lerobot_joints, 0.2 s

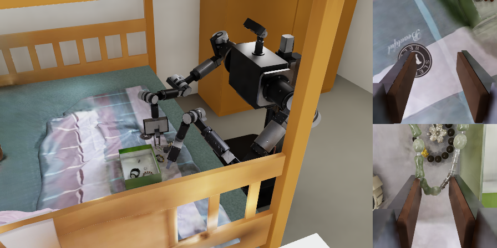R joints 160 -105 -115 -37 24 102 -54, 583 -68 88, 1 10 -99, 99 -11 0, 20. L joints -137 -81 143 -99 -32 105 -29, 611 262 200, 32 -9 -94, -49 -87 -8, 30. Camera 959 1473 1308, -28 -78 -56, -94 34 0
{"right_j1.pos": 159.9, "right_j2.pos": -105.4, "right_j3.pos": -114.8, "right_j4.pos": -37.2, "right_j5.pos": 24.0, "right_j6.pos": 102.3, "right_j7.pos": -54.4, "right_grip.pos": 27, "left_j1.pos": -137.4, "left_j2.pos": -81.2, "left_j3.pos": 142.5, "left_j4.pos": -99.4, "left_j5.pos": -32.1, "left_j6.pos": 104.6, "left_j7.pos": -29.4, "left_grip.pos": 41}

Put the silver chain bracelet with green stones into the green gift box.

{"right_j1.pos": 160.6, "right_j2.pos": -105.4, "right_j3.pos": -114.5, "right_j4.pos": -37.9, "right_j5.pos": 24.1, "right_j6.pos": 103.6, "right_j7.pos": -54.0, "right_grip.pos": 0, "left_j1.pos": -137.4, "left_j2.pos": -81.2, "left_j3.pos": 142.5, "left_j4.pos": -99.4, "left_j5.pos": -32.1, "left_j6.pos": 104.6, "left_j7.pos": -29.4, "left_grip.pos": 39}
